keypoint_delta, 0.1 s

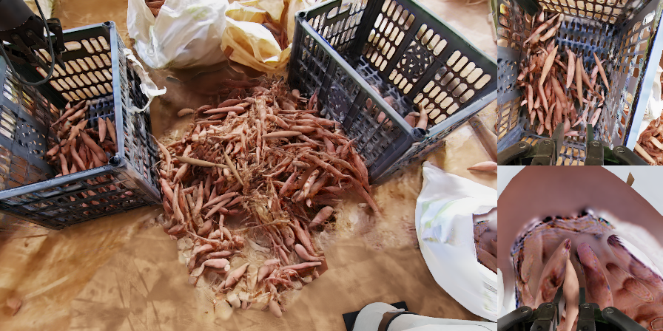R 617 662 70, -2 100 1, 70 1 71, 19. L -446 435 454, 0 100 0, 90 0 43, 28. Camera 801, -3 91 42, 100 3 0

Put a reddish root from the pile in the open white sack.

R500500500511500512488500489 L500500500496500497504500501
